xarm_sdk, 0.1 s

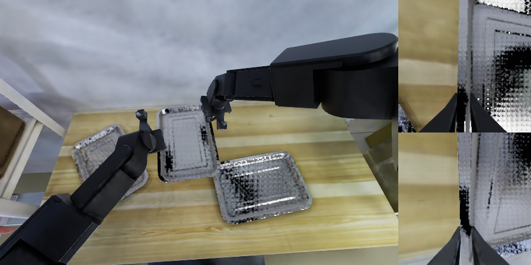R 605 -11 81, -4 25 -97, -13 96 25, 14. L 506 170 79, 45 -17 -88, 14 -96 25, 16. Base. Camera 221 24 647, 50 1 -87, -1 -100 -1
right.set_servo_cartesian([605.2, -11.4, 80.9, 165.3, -0.5, -172.4])
right.set_gripper_position(118)
left.set_servo_cartesian([506.3, 170.0, 78.8, 163.9, -23.9, 14.8])
left.set_gripper_position(135)
base.move(0.0, 0.0, 0.0)

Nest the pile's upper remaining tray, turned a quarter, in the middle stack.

right.set_servo_cartesian([596.7, -21.2, 81.1, 165.5, -0.4, -175.0])
right.set_gripper_position(0)
left.set_servo_cartesian([505.1, 162.3, 78.9, 163.9, -23.9, 11.6])
left.set_gripper_position(0)
base.move(0.0, 0.0, 0.1)
